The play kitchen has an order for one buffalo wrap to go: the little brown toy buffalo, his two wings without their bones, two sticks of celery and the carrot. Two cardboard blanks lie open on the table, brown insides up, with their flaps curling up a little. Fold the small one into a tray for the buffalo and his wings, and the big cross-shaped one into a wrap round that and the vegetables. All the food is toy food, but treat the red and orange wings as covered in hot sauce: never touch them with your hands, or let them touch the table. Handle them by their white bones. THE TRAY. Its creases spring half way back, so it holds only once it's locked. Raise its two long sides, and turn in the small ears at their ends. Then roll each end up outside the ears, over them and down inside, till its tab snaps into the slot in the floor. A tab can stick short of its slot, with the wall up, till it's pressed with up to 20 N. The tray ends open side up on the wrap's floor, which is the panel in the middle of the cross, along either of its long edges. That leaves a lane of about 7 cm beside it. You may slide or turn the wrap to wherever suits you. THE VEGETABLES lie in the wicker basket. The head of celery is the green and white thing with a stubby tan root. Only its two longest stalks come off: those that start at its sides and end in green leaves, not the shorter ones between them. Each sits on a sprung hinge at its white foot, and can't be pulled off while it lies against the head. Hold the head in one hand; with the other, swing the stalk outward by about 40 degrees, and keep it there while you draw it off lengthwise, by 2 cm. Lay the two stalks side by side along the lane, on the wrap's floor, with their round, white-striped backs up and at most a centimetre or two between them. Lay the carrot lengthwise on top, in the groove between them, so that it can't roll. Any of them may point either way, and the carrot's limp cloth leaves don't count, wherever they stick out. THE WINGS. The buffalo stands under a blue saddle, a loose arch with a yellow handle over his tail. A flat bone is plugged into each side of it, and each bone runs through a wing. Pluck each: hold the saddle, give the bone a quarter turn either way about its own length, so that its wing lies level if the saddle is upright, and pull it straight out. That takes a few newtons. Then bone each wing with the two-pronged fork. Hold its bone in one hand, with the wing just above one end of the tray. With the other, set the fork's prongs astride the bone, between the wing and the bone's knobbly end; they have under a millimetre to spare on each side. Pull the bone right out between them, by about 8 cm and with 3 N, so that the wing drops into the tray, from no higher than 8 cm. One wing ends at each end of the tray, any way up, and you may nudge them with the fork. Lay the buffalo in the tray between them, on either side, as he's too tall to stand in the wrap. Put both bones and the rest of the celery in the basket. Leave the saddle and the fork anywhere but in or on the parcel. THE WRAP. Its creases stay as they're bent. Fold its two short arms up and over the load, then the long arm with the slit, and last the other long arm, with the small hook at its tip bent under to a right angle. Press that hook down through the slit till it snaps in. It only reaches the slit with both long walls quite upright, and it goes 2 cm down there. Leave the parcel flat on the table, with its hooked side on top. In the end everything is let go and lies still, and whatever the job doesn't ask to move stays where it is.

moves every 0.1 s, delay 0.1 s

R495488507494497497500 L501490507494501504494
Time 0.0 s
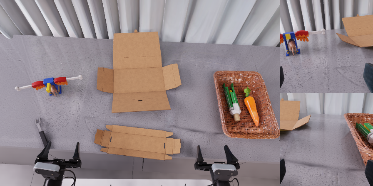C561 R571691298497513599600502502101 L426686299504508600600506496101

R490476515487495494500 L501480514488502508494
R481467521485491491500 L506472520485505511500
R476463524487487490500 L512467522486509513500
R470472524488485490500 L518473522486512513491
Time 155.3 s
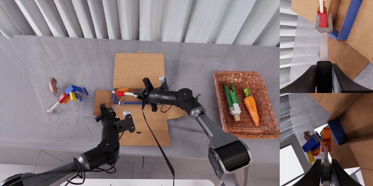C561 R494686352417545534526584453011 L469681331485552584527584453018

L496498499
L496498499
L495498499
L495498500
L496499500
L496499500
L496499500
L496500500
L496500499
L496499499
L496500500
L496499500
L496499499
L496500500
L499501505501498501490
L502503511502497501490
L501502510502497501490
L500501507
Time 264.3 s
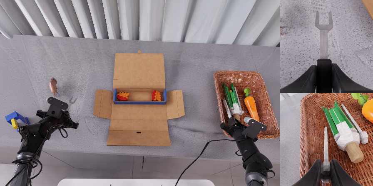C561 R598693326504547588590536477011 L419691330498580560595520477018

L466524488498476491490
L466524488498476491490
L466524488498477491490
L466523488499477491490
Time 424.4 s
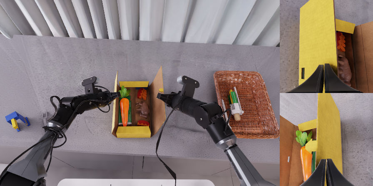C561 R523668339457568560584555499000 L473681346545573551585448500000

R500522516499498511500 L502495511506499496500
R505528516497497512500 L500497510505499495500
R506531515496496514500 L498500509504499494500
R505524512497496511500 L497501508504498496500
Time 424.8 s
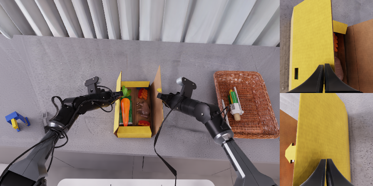C561 R523676342446564555576566499000 L476680346550570551581442499000

R501527509497495511500 L497502508504498496500
R497531506496493511500 L496502507504498495500
R493540502495492509500 L497502506503499494500
R489543497494490507500 L497502505503499493500
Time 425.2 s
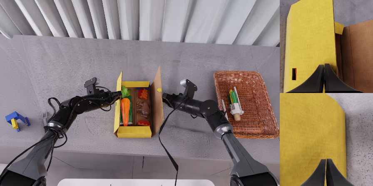C561 R525687346437558551567574499000 L477681346555566551577436499000

R488528494495491505500 L497501505503498495500
R480520493496492504500 L497502504502499495500
R471515490496492504500 L497503503502499494500
R471509488497492505500 L503502499502499499500
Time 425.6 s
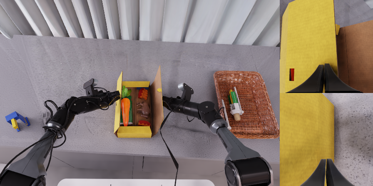C561 R523698348434559547566575498000 L477681346561561551571430499000

R474502485497492505500 L509502495502499504500
R480498485498492505500 L516502496502499507500
R483497486498492504500 L522503498502500509500
R487498488498494503500 L524504502503501510500
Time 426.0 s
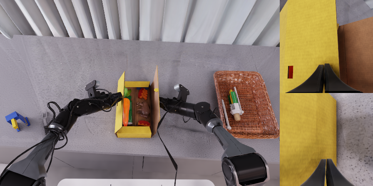C561 R520700348433559546565576498000 L480682344560562551572431500000

R490499490498495502500 L523507506503500511500
R489499489498495502500 L516521508501501514500
R489498489498494503500 L510533508499501517500
R488498488498494503500 L504528507500501514500
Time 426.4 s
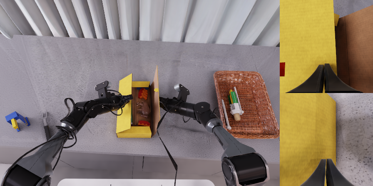C561 R521700348434559546565576498000 L487686344553569549579439500000

R488498488498494503500 L502528506500502513500
R488498488498494503500 L502529505500503514500
R488498488498494503500 L501523505501503511500
R488498488498494503500 L499516505502502508500
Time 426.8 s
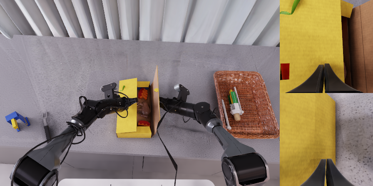C561 R521700348434559546566575498000 L489694344546577545586449500000

R489498489498494503500 L497509504503501505500
R491499491499495502500 L497506504503501505500
R496499493499496501500 L489494509505500499500
R500500494499497501500 L481481514508498494500
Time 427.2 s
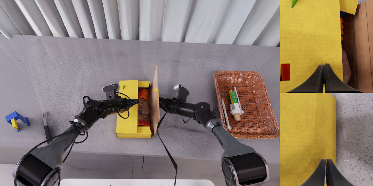C561 R520700348433559545565576498000 L489696344544578544587451500000

R502500495 L476474516509498491500
R505501496500497500500 L468480512508498489500
R509500498 L461491507506499488500
R509500498500499500500 L464500503504500490500
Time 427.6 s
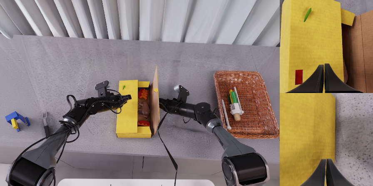C561 R521701347433559545566575499000 L482692347552571546580440501000

R509500498 L466505500502501490500
R509500498 L469506499501502490500
R509499498500499500500 L473507497501503491500
R505499497 L484510497500503494500
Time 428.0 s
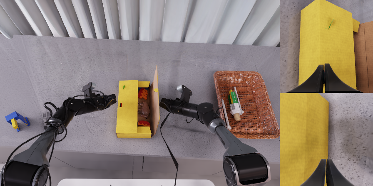C561 R524702348434560546566575498000 L470693348561564547572430501000

R501498496 L494514496499504496500
R500497497 L501517495498504498500
R500497497 L503517495497504499500
R500496497 L502515495497504499500
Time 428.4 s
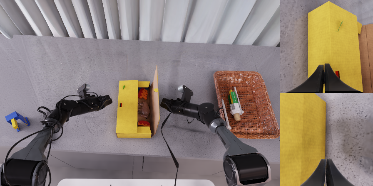C561 R525702348434560546567574498000 L467696348564561547569427500000

R500497497 L502514495497503499500
R500497497 L502514495498503499500
R500496497 L503514494498504499500
R500496497 L502511495498503499500
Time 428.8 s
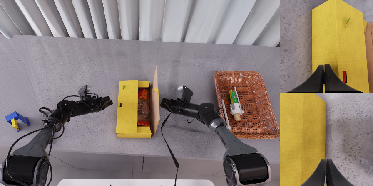C561 R525702348434560546567574498000 L467699348565561545569427500000

R500497497 L502508495498503499500
R500496497 L503505494498503498500
R500496497 L503505494498503499500
R500496497 L503504493498503499500
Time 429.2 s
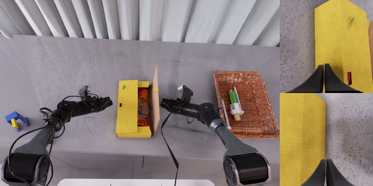C561 R525702348434560546567574498000 L467701348565561545569427500000

R500496497 L503504493498503499500
R500496497 L503504493498503499500
R499497497 L503504493498503499500
R499497498 L503504493498503499500
R499498499 L503504493498503499500
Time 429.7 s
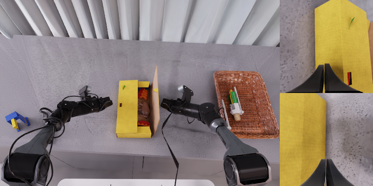C561 R525702348434560545567575499000 L467701348565561545568427500000

R500498499 L503503494498502499500
R500498499 L502502496
R500498499 L501501498
hold
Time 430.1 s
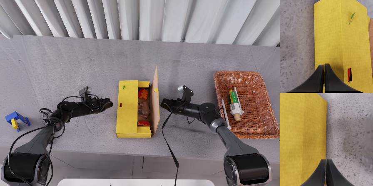C561 R525702347433560545566575499000 L467701347567561543568427500000

hold
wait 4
R494500501 L503501501
R488500501 L507501501
R483500501 L509500502
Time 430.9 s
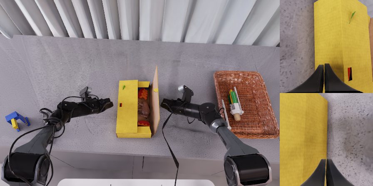C561 R525701347433560544566575499000 L468702347567561542568426500000

R480499503 L511499503
R479498501500500501500 L512497502501501499500
R478496500499499503500 L513495500501503498500
R477496498499498503500 L514492498501503497500
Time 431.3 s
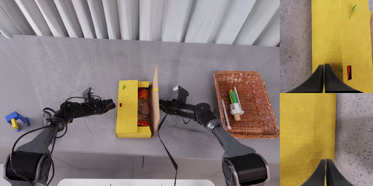C561 R519701346432560543566575501000 L471703346567562540568426500000

R476496496499498504500 L516490496501504496500
R482497498499498503500 L513491497501504497500
R487499500 L512491498501503497500
R488498499 L512491498501503497500
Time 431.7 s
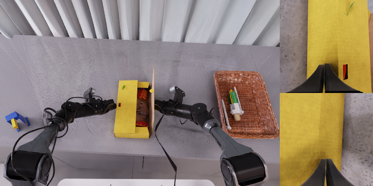C561 R516701345431559542565576501000 L472703345568562539567426500000

R488497499 L512491498501503497500
R499488504502503500500 L505493502502501499500
R509478510504507498500 L498495506503499501500
R516471513505509497500 L493497509503497502500
R512462513507510497500 L493497508503497501500
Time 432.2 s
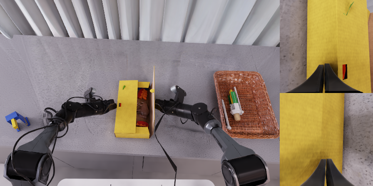C561 R517698345432559544565576499000 L472703345568561539567426500000

R507457511508510496500 L493497508503498501500
R503464510507508497500 L494497508503498501500
R498462509508508497500 L495497507502498501500
R495459509509509497500 L495497507502498501500
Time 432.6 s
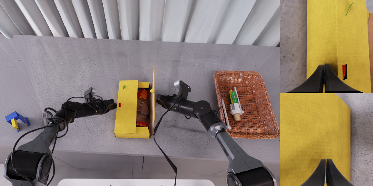C561 R519687346437559550568573499000 L472703345569561539567426499000

R495459511510509497500 L495497507502498501500
R495454512511509498500 L495497506502498501500
R494451512512509499500 L495497506502498501500
R494451513513509499500 L495497506502498501500
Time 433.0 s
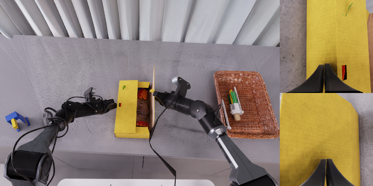C561 R516677345442560555571570498000 L472703346569561540567426499000

R481463512512506499500 L497497505
R468474511510503499500 L498497504501499500500
R470481511509502501500 L499497503
R466488513508501500500 L499497503
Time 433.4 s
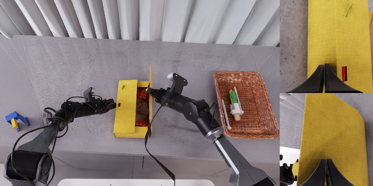C561 R511670345447561559575567499000 L471703346568561540567426500000

R461492513508500500500 L499497503
R455496513508499499500 L499497503
R455499512508498499500 L499497503
R456504512508498499500 L499497503
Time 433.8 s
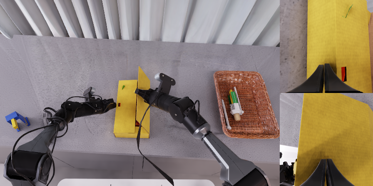C561 R501673345449564557578563499000 L471702346568561540567426500000

R457507512507497499500 L499498502
R465512511506497498500 L499498502
R472516511505497497500 L499498502
R477516511505497497500 L499498502
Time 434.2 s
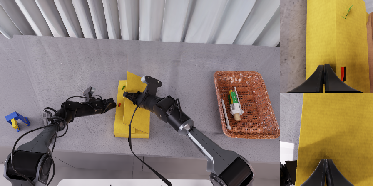C561 R492681346452569554582558498000 L471702346568561540567426500000

R480518511504497497500 L499498502
R486524508502497496500 L499498502
R491531505500497495500 L499498502
R493522505502497496500 L499499502
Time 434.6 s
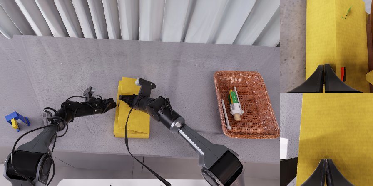C561 R489690346455574550585553497000 L471702347568561541567426499000

R497527501500497495500
R499531498498498494500
R501538496496498492500
R502535496496498493500
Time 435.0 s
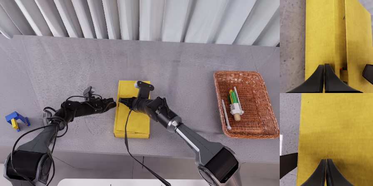C561 R489695345457577547587550497000 L471702347568561541567426499000

R504539494495498492500
R505544492494498490500
R507547491493498489500
R507546491493498490500
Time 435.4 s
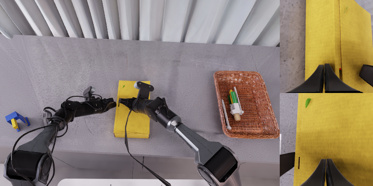C561 R489696345458578546587549497000 L471702347568561541567426499000

R507548490493498489500
R508550489492498489500
R509553488491498488500
R510555487491498487500
R511558486490498487500
R511557486490498487500
R511557486490498487500
R511557486490498487500
R511557486490498487500
R511557486490498487500
R511557486490498487500
R511557486490498487500
R511557486490498487500
R511557486490498487500
R511557486490498487500
R511557486490498487500
R509542489493498490514 L495497500501500501514
R508528493496498492506 L491495500501499501506
R507515496498498494500 L489493500
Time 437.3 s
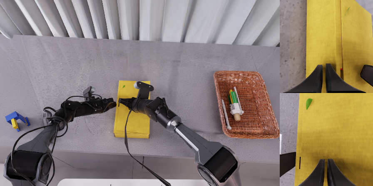C561 R489696345457578546587550497005 L471702347568561541567426499005

R506503498500499496500 L487490499
R502489501504499499505 L487489498
R499476507507500503505 L487488498
R495463512511500506505 L487489498
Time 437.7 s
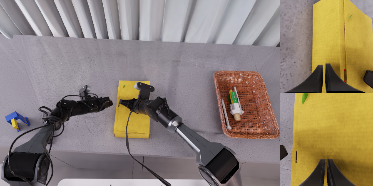C561 R491696343460581543588546496003 L466700348567561542568426500002

R492450518515500509505 L487489498
R490438522518500512500 L487489498500500500500
R505443519516501510519 L488480495500499500528
R521454514513501507518 L488470492501499500528
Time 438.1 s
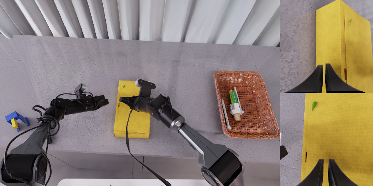C561 R491688344457578546587549498010 L462697348567561542568426500008

R531464511511501505509 L489466491501499499515
R535470509510501503519 L490464490500500499531
R536474508509501503519 L491464490500500499530
R533474508509501503510 L492466490500499500517
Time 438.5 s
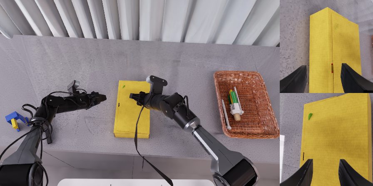C561 R502681343456576548586551498036 L458687346567560543567426499050

R522478510509501503500 L495477493
R518480511509501502519 L497488497
R516482511509502502519 L498496500
R516483511509502502509 L498498501
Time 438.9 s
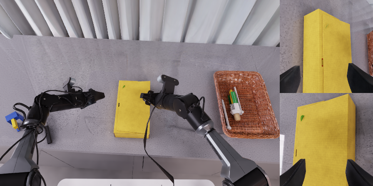C561 R511678342456576547586551499055 L457680344567561543568426499059

R513483512509502502500 L498498502
R510484513508502502500 L498498502
R508485513508502502500 L498498502
R507486513508502503500 L498498502
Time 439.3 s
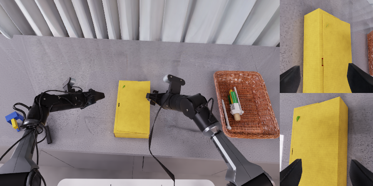C561 R516676341456576547586551499060 L457680343567561543568426499059

R507486513508502503500 L498498502
R507487514508502502500 L498498502
R506488514508502502500 L498499502
R504488514508502502500 L499499502
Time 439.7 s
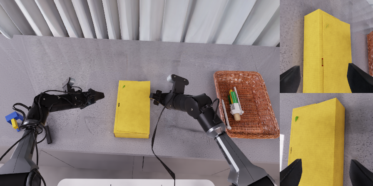C561 R519675340455576547586551499060 L457680344567561543568426499059

R501489514508503502500 L499499502
R499489515508503502500 L499499502
R499490515508503502500
R499490515508503502500
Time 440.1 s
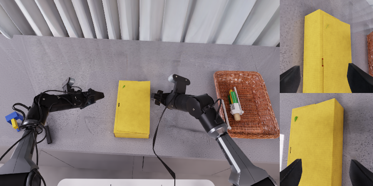C561 R520674340455576547586551499060 L457679344567561543567426500059

R499490515508503502500
R499490515508503502500
R499490515508503502500
R499490515508503502500
R498490514508502502500
R498491512507502502500
R498494509505501502500
R499495507504501501500
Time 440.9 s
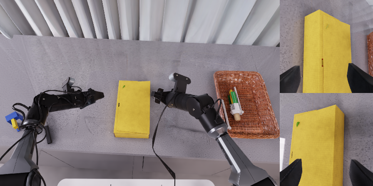C561 R520673342456574551585552499060 L457679344567561543567426500059

R498496507504501501500
R498495506504501501500
R498495506503501501500
R499495506503501501500
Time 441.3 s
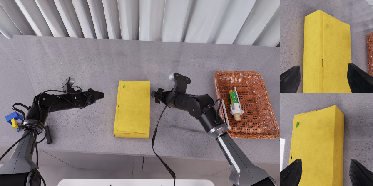C561 R520673342456574551585552499060 L457679344567561543567426500059

R499495506503501501500
R498495506504500501500
R498495506504500501500
R498495506504500501500
R498495506504500501500
R498495506503500501500
R498495506503500501500
R498495506504500501500
R498495506503500501500
R498495506503500501500
R498495506503501501500
R498495506503501501500
R498495506503500501500
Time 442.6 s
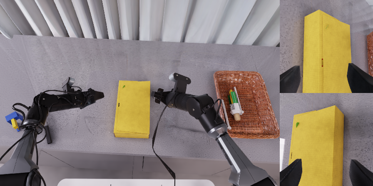C561 R520673342456574551586552499060 L457679344567561543567426500059

R498495506504500501500
R498495506504500501500
R498495506503500501500
R498495506503500501500
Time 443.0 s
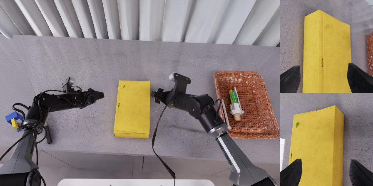C561 R520673342456574551586552499060 L457679344567561543567426500059

R498495506503500501500
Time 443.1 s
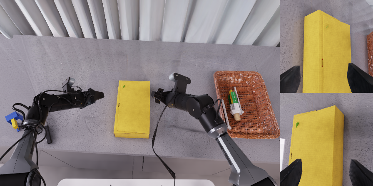C561 R520673342456574551586552499060 L457679344567561543567426500059

done
